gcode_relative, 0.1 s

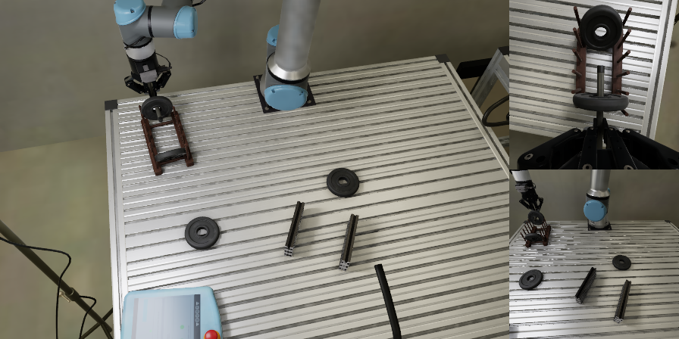R 27 -410 108, 0 0 -100, 12 -99 0, 11. Camera 997 -316 1126, -53 12 -84, 22 98 0

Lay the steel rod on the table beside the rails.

G91 G1 X2.9 Y2.1 Z13.2 A0.0 B0.0 C3.0 S0.0
